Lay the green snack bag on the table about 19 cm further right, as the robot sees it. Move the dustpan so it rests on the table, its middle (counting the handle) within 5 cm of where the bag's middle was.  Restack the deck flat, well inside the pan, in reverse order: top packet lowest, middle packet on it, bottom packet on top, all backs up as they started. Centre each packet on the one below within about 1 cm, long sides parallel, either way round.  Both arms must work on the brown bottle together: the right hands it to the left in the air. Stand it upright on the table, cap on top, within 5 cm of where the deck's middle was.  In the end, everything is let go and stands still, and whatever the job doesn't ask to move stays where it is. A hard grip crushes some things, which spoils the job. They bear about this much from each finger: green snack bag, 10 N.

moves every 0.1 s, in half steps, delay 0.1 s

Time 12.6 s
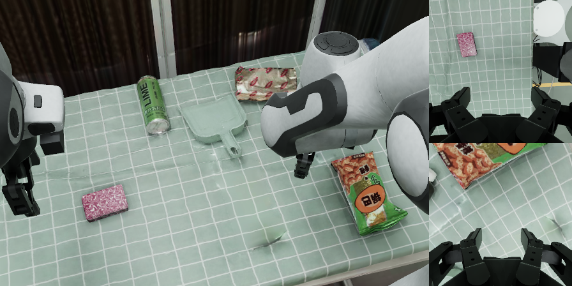C554 R542727404498600501467500406056e563587319 L430677356500600499520499402085e452594240

R420522562497558495500
R420520562497558495500
R418520562499558496500
R418520562499558496500
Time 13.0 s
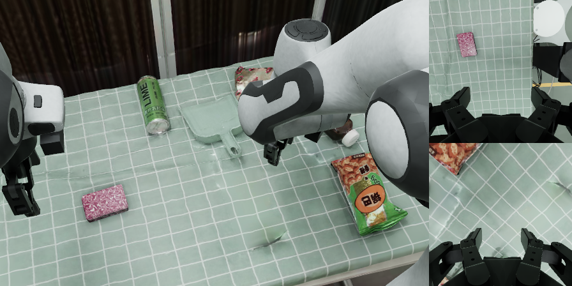C554 R531727411498600500442499418056e559590326 L430677356500600499520499402085e452594240

R418522562499558496500
R419522560497554495500
R426524558498548493500
R435524554500542494500
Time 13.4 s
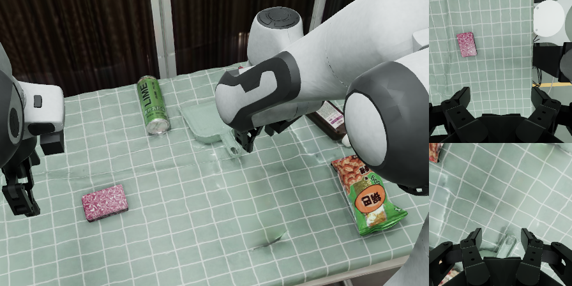C554 R520727418497600500423498436056e556593332 L430677356500600499520499402085e452594240

R447528548500538494500
R459530541500534494500
R466530535500530494500
R471528532500526494500
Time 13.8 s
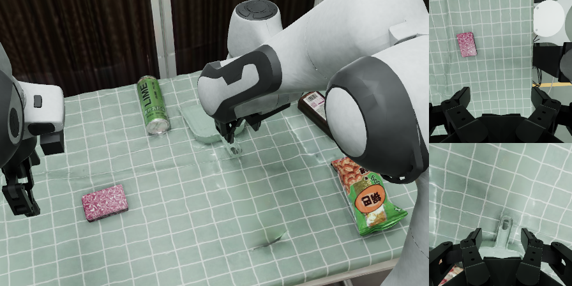C554 R513728422497600499414497449056e553595336 L430677356500600499520499402085e452594240

R477524527501522494500
R480526524501516494500
R482530520501514494500
R485534519501512494500
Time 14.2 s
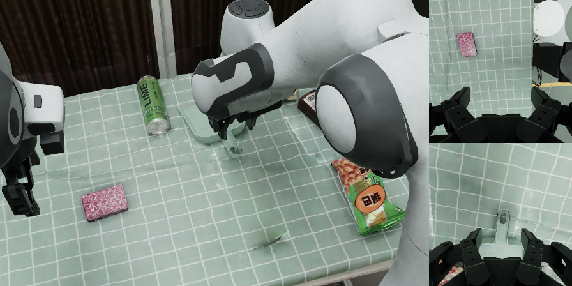C554 R511730424497600499411497455056e551597339 L430677356500600499520499402085e452594240

R485534517501512494500
R488530515501508494500
R490524516501506494500
R490520514503506495500
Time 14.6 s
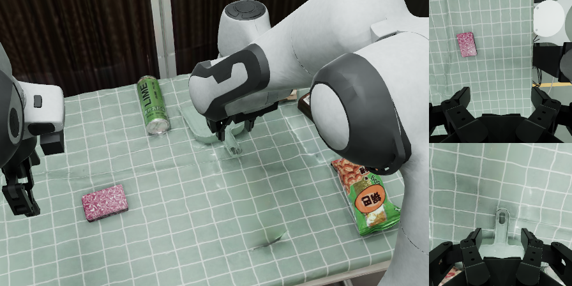C554 R510732425498600498410497457056e550598340 L430677356500600499520499402085e452594240

R492518515503506495500
R493518513503506495500
R493518513503504495500
R493518513503504495500
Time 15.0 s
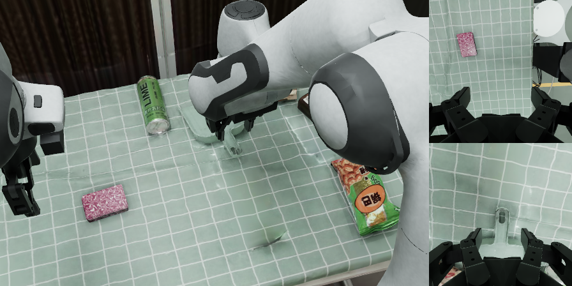C554 R510732425498600499409497458056e550598341 L430677356500600499520499402085e452594240

R493518513503504495500
R493518513503504495500
R493518513503504495500
R493518513503504495500
R493516513503504497500
R493514511
R496508507
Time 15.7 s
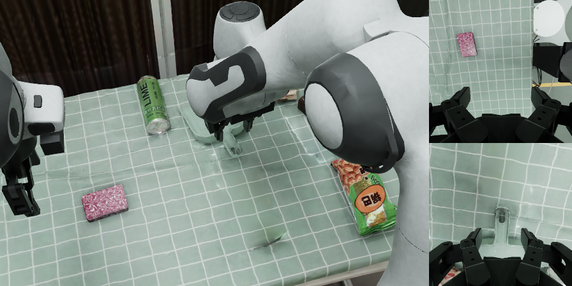C554 R509733426500600499409499459056e549599341 L430677356500600499520499402085e452594240

R500504508
R500500506
R500500506
R499500504
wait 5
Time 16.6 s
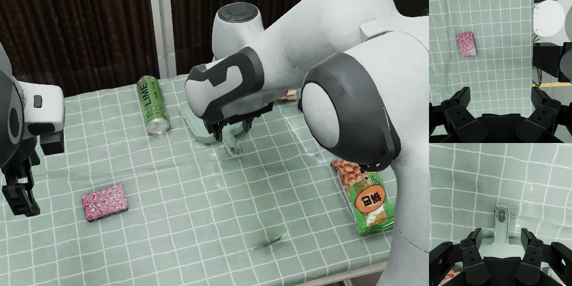C554 R509734426500600499409499459056e548600342 L430677356500600499520499402085e452594240

hold
hold
hold
hold
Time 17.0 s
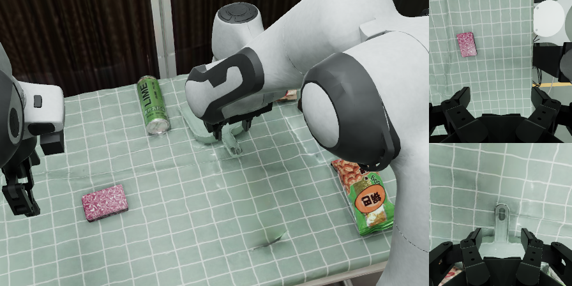C554 R509734427500600500409500460056e548600342 L430677356500600499520499402085e452594240

hold
R495502513500504500500
R489504528500506500500
R486528531500506500500
R486552531
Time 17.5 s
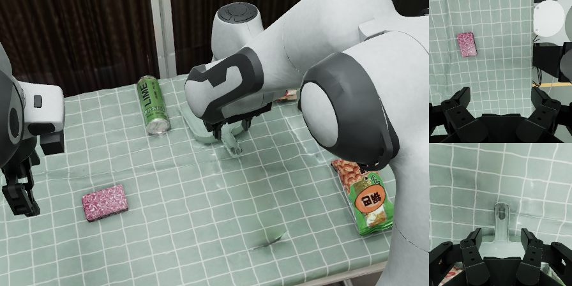C554 R508734428499600500408500462056e548601344 L430677356500600499520499402085e452594240

R490570522
R492578516
R495566513
R495550513
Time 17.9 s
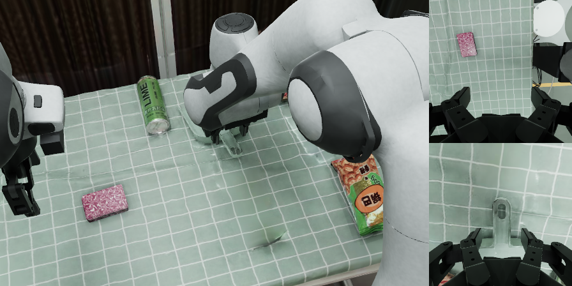C554 R508745429500600500407500462056e545605349 L430677356500600499520499402085e452594240

R495528513
R495510513
R495500513
R495496513
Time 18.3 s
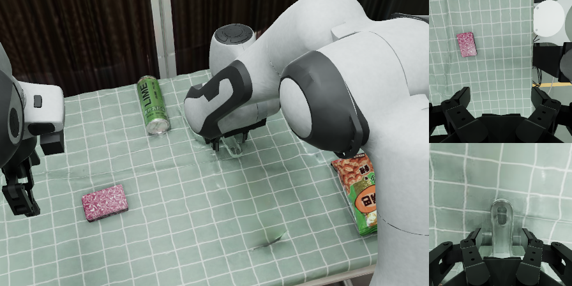C554 R507749430500600500407500462056e544608351 L430677356500600499520499402085e452594240

R495496511500500500460
R496498509498500500460
R496498507498500500460
R498498508498500500460
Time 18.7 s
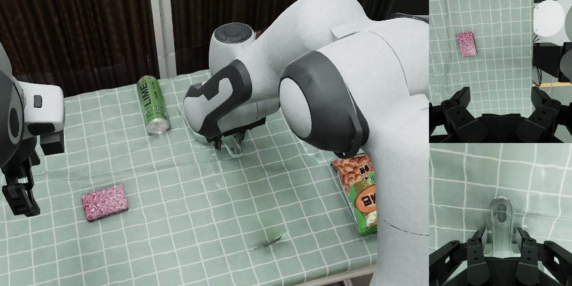C554 R507748430499600500407500462034e544608351 L430677356500600499520499402085e452594240

R499498506498500500466
R499498506498500500474
R499498506498500500475
R499498506498500500475
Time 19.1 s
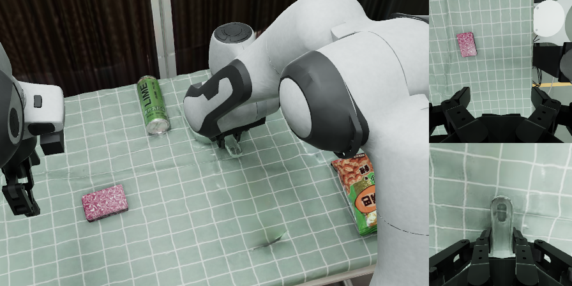C554 R507748431499600500407500462025e544608351 L430677356500600499520499402085e452594240

R494490492
R487480478
R503454457498488500490
R522428437499476498490
R547416421499466498490
R564412411498460500490
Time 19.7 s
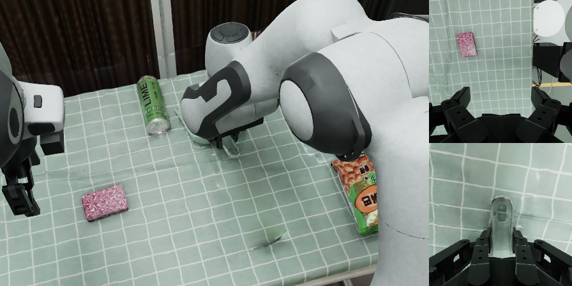C554 R507744427500600501410501456025e545605347 L430677356500600499520499402085e452594240

R572418405496458499490
R579438400496458501490
R582456397496458501490
R583472393496460501490
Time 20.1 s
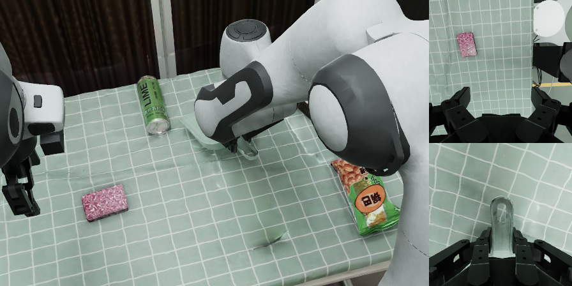C554 R515736417500600500420501440025e551596338 L430677356500600499520499402085e452594240

R563480415498468501490
R558484418501468502490
R558486418503466503490
R564488411503462503490
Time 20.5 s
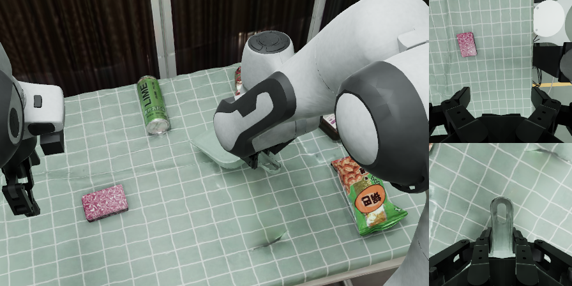C554 R524735407501600499429500429025e556592330 L430677356500600499520499402085e452594240

R554486425501470502490
R558486424501470502490
R561484423503468503490
R569486414503464505490
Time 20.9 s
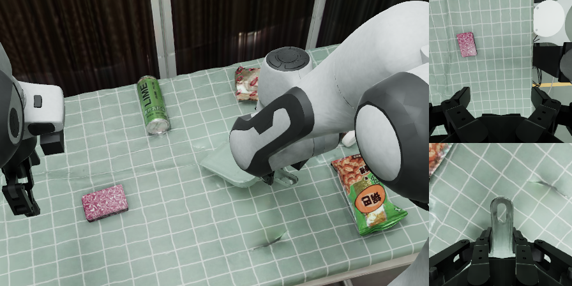C554 R531735398502600498440500420025e559589323 L430677356500600499520499402085e452594240

R557488428503470505490
R560498426503468505490
R555506429503466505490
R547510438503470505490
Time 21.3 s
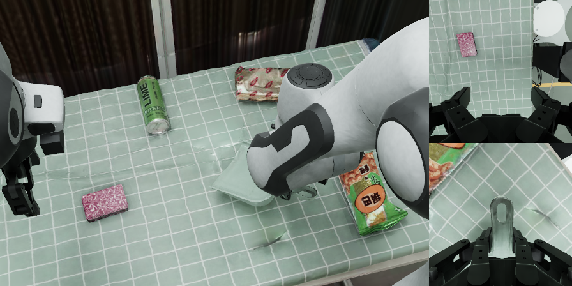C554 R539736389502600499453499412025e562587318 L430677356500600499520499402085e452594240

R537524450503480505490
R528530464503488503490
R521534472501494502490
R518536480
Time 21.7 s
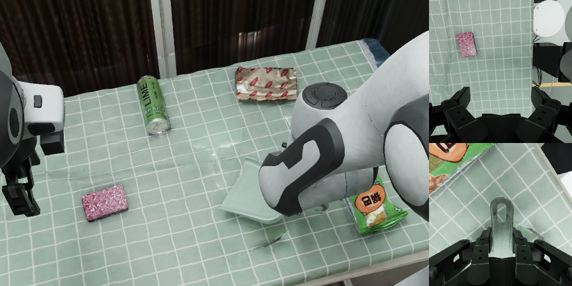C554 R543739383501600500459500409025e562587317 L430677356500600499520499402085e452594240

R516532485
R515530489
R513526491
R512524493
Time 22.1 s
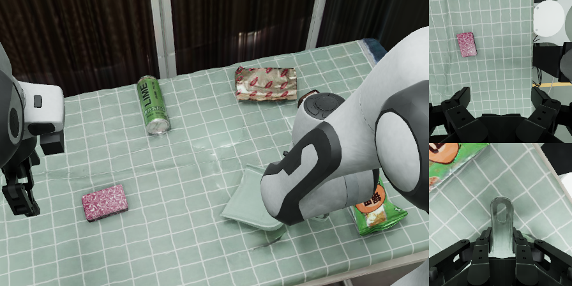C554 R544743382501600499459500409025e561588321 L430677356500600499520499402085e452594240

R512524495
R512524495
R512522495
R511516497
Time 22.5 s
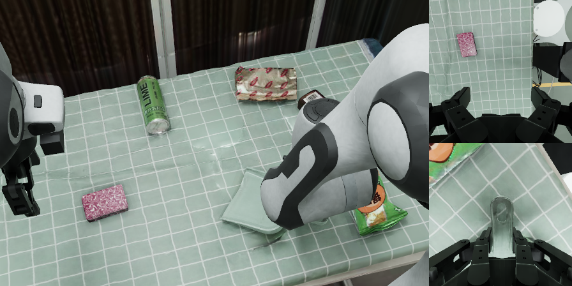C554 R544746382501600499459500409025e561589324 L430677356500600499520499402085e452594240

R511510497
R511506499
R510504501
R510502501
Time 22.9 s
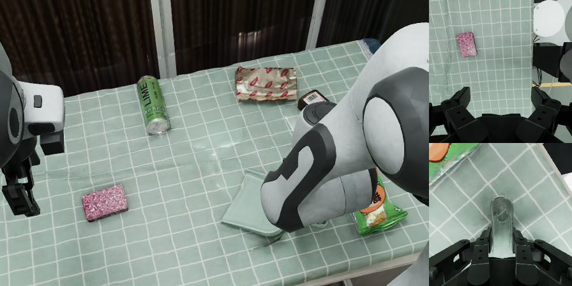C554 R544747381501600499459499409025e560589325 L430677356500600499520499402085e452594240

R510502501
R510502501
R510502501
R510502501
R511502499
R507504498
R503502497
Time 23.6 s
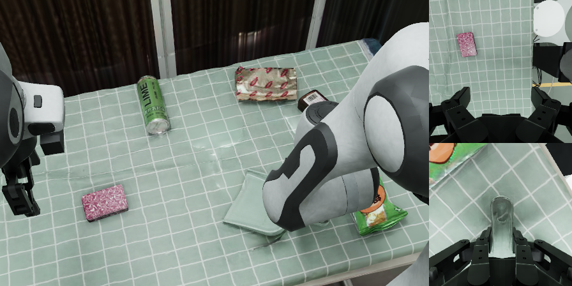C554 R545747382501600499460500408025e560589325 L430677356500600499520499402085e452594240

R500502494
R499502496
R499500496
R499500496
R499500496
R499500496
R499500496
R499500496
R499500496
R499500496
R499500496
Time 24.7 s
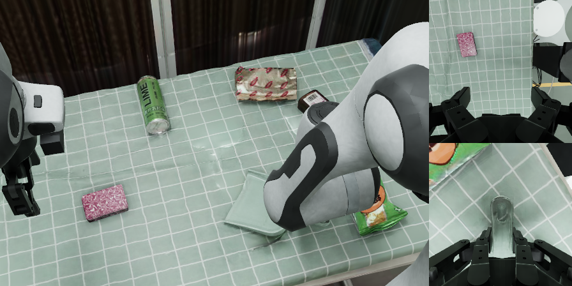C554 R545747382500600499461500408025e561590326 L430677356500600499520499402085e452594240

R497500497
hold
hold
hold
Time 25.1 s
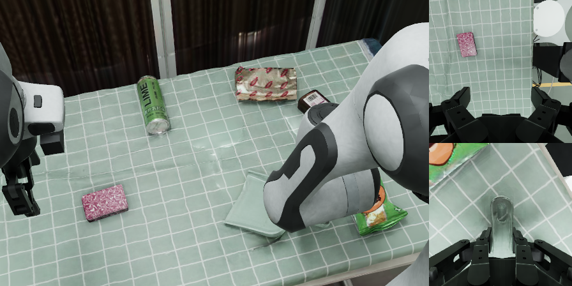C554 R545747382500600499461500408025e560590326 L430677356500600499520499402085e452594240

hold
R500498500502500500527
R500498500502500500527
R500498500500500500526
R500498498500500500518
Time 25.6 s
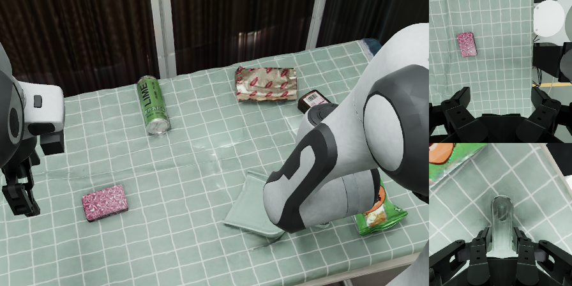C554 R545747382500600500461500408042e560590326 L430677356500600499520499402085e452594240

R500488498500492500510
R500478498500484500500
R500460498500470500500
R503442497498458500500
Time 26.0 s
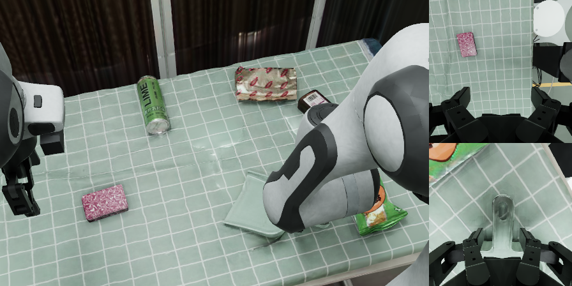C554 R544746382500600501467501406052e561589324 L430677356500600499520499402085e452594240

R505430495498450500500
R505424495498448500500
R508426500498446500500
R510432501498446500500
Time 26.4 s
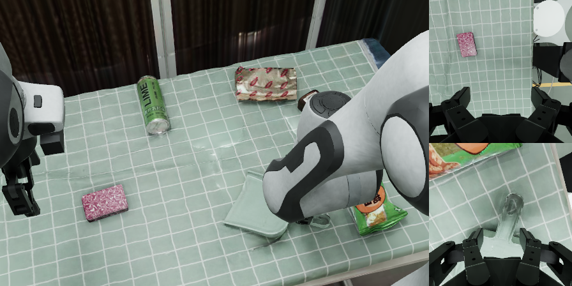C554 R544738384500600501492501400052e563587316 L430677356500600499520499402085e452594240

R512442509496444499533
R515450516496444499533
R514460526496444499529
R514466536497444497521
